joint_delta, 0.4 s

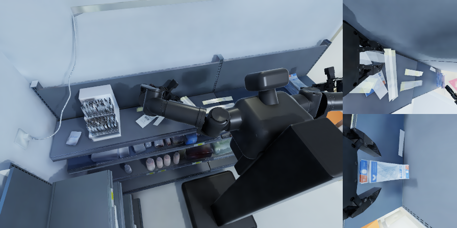R joints 110 -70 -80 -83 -81 6 32, 333 -705 89, 69 4 -72, 5 -100 -1, 103. L joints 77 120 41 -85 64 -10 -38, 481 236 20, 18 -68 -71, -97 -26 0, 39. Camera -367 512 1027, 59 -14 -80, -23 -97 0

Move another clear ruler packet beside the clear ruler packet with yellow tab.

R505566428435513564514499 L403432489402478576485480
